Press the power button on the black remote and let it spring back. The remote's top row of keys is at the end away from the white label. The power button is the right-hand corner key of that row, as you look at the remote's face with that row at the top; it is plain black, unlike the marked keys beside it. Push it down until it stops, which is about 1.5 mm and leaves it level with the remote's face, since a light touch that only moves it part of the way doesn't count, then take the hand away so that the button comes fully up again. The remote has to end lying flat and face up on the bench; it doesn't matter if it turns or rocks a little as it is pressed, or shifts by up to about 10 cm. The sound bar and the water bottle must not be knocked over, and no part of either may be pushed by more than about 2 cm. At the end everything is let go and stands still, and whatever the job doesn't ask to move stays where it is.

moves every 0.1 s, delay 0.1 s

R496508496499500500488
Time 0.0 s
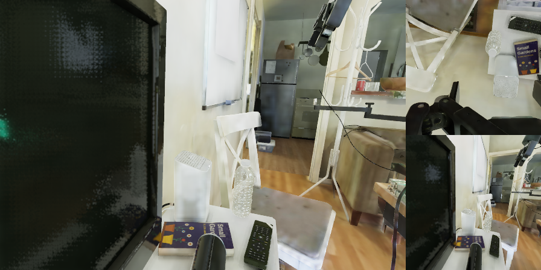C513 R571474394480594526473520406088e688404318

R492515492499500499488
R484530485497500498478
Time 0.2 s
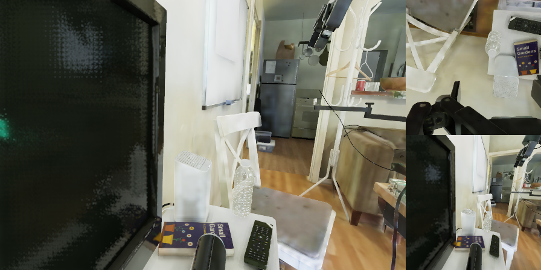C513 R571475394480595526474520406080e687404318

R476541479496500498487
R469554473495500498476
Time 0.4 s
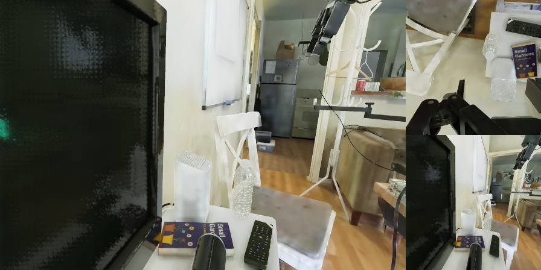C513 R569479392481595525474519405069e686403319

R465563470495500499486
R463569468494501498475
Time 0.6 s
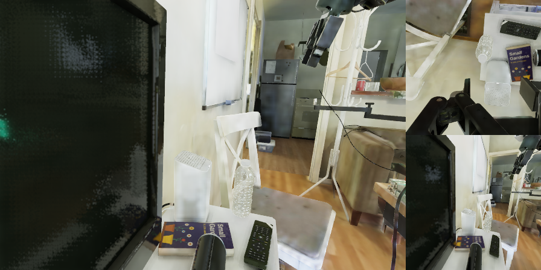C513 R565486388483596522475518405058e681400321

R463572468494501498484
R463572469494501498479
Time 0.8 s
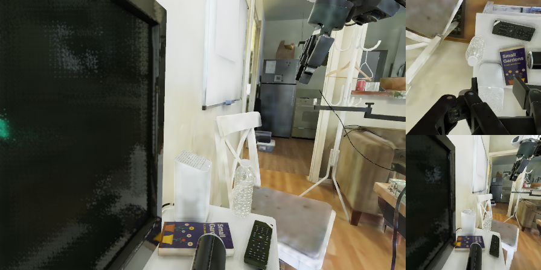C513 R560497383484597520476516404042e674398325

R463573470494501498488
R463574471494501498476
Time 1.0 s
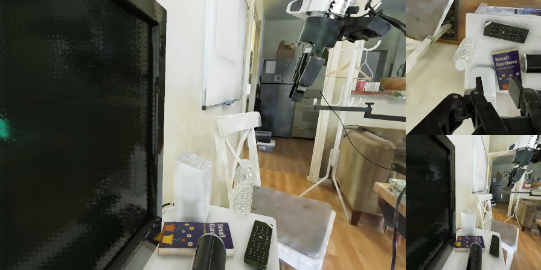C513 R555507378485597518476514404032e665395328

R464575471494502498486
R464576473494502498475
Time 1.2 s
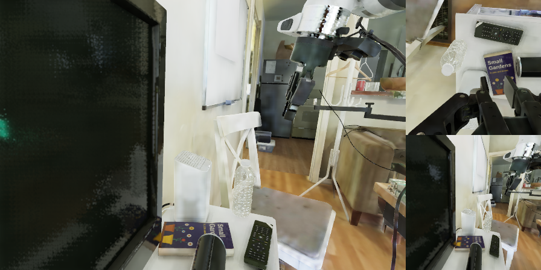C513 R551518374486598515477512403021e655394332

R463576474494502497485
R462577476494501497488
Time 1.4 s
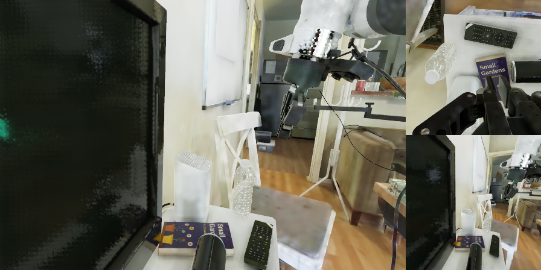C513 R547529369487598513477509403009e643394335

R462579477494501497495
R464581479494501498500
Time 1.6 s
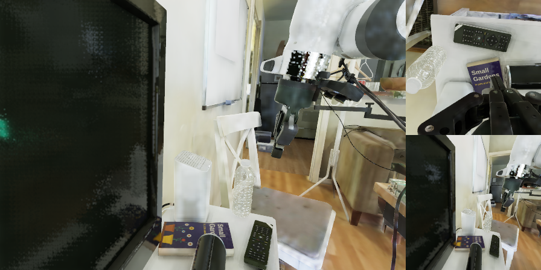C513 R544540365489599510477507403000e630396339

R465583480494501498500
R469581484494501498500
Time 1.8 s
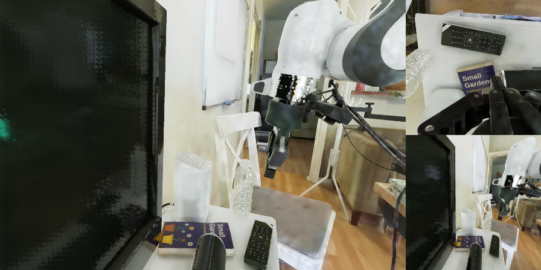C513 R540552362491599507478505403000e618401342

R472578486495501498500
R475569490495502498500
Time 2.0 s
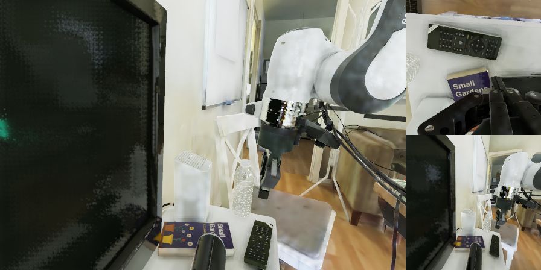C513 R538560360492600505478503402000e609405344

R478561492495502499500
R481550494496502499500
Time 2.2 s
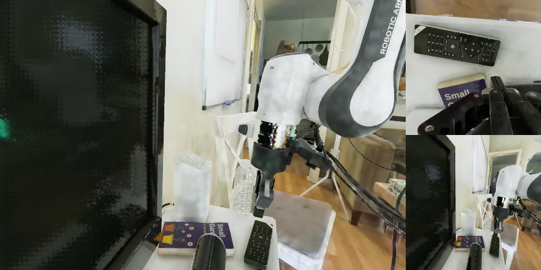C513 R535574358495600502478500402000e598414348

R484541497496502500500
R487531499497501501500
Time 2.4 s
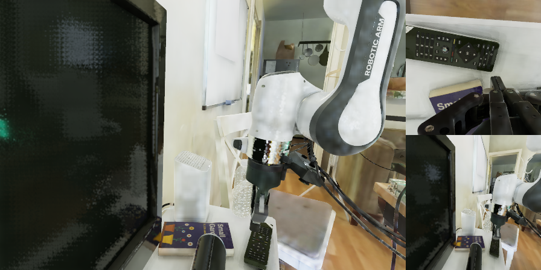C513 R534581356496600500478499402000e592420349

R489523501497501501500
R491516502
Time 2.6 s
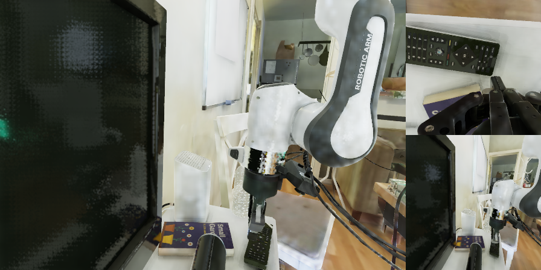C513 R533586356497600499477498403000e589424350

R491511502
R492507502
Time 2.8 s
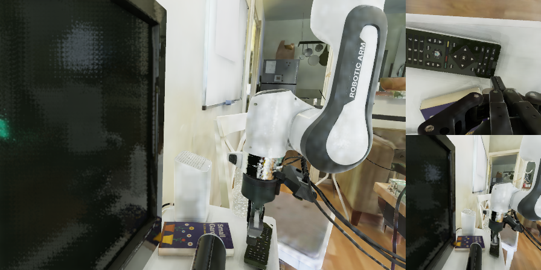C513 R532589356497600498477498403000e587426351

R493504501
R494502501
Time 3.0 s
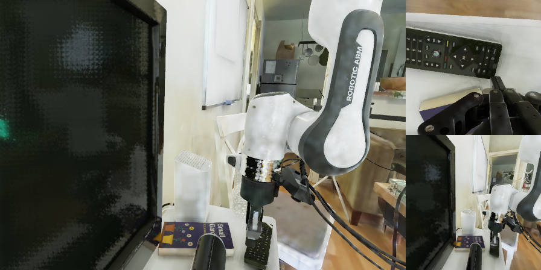C513 R532590356497600498477497403000e586427352

R494501501
R494500501
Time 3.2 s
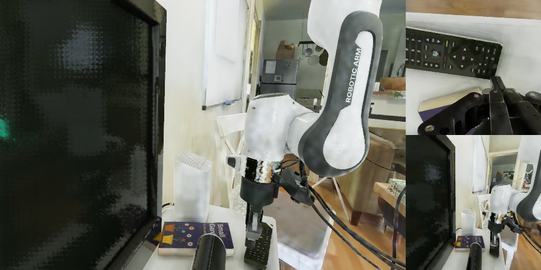C513 R532591356497600498477497403000e586428352

R494499501
R495499501
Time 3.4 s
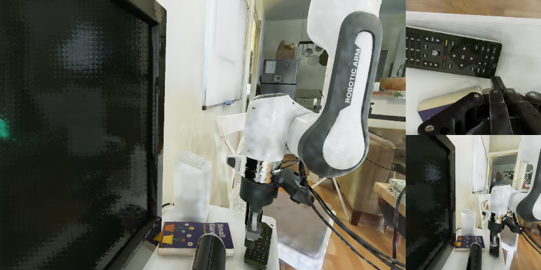C513 R531591356497600498477497403000e586428352

R497500502
hold
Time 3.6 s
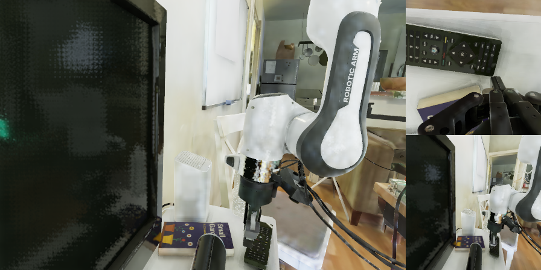C513 R531590356496600497477496403000e586428352

hold
hold
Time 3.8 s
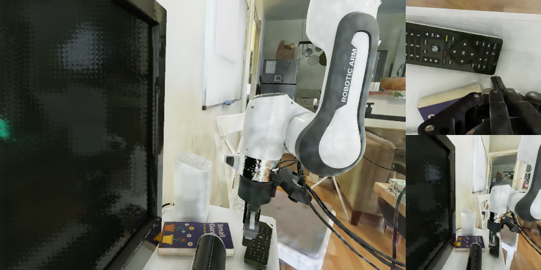C513 R530590357496600497477496403000e586428353

hold
hold
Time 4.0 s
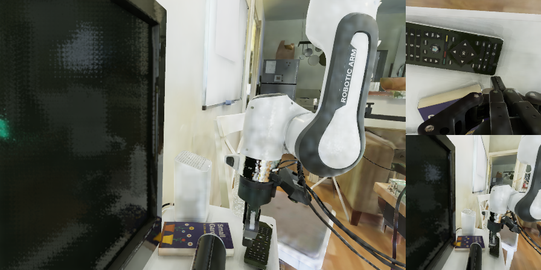C513 R530591356495600497477496403000e586428353

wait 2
R501506498
R501511497
R501514497
R500515497
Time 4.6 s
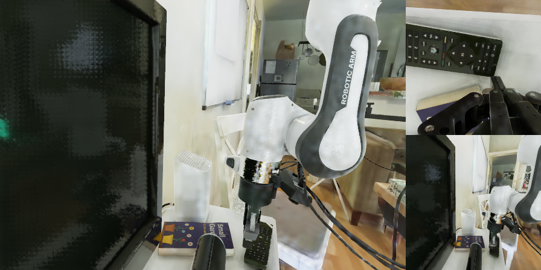C513 R531592356495600497477496403000e586429353

R499514498
R499512499
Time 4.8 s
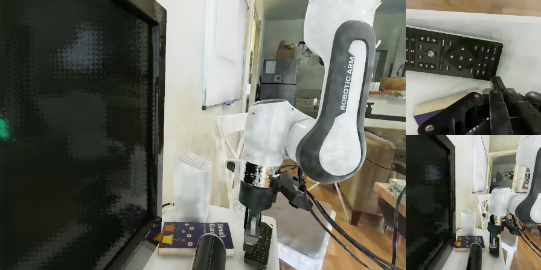C513 R531594356495600496477495403000e585431353

R499510499
R499508500
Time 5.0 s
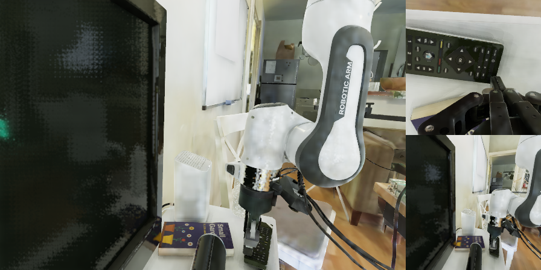C513 R531596355495600496477495403000e584432354

R499506500
R499505501
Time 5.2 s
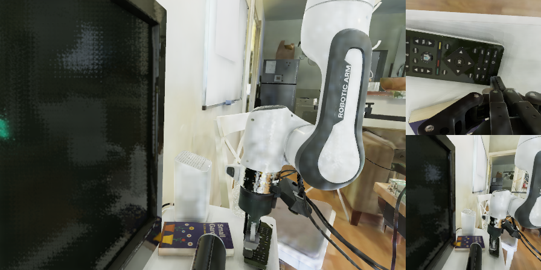C513 R531597355495600496477495403000e583433354

R499505501
R499505501
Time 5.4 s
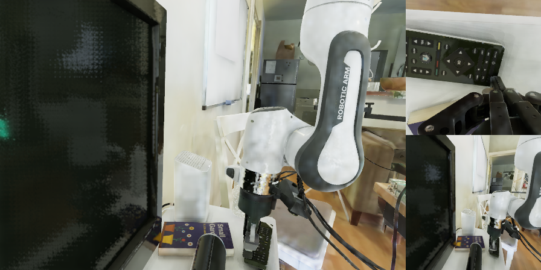C513 R531597355495600496477495403000e583434354

R499504501
R499503501
